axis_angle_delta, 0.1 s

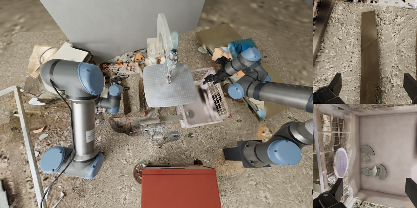R 461 -308 383, 5 34 -94, 16 -93 -33, 87. L 555 358 156, 50 10 -86, 19 -98 0, 87. Camera 1 74 1143, 38 -2 -92, -3 -100 1

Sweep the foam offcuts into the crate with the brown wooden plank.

done
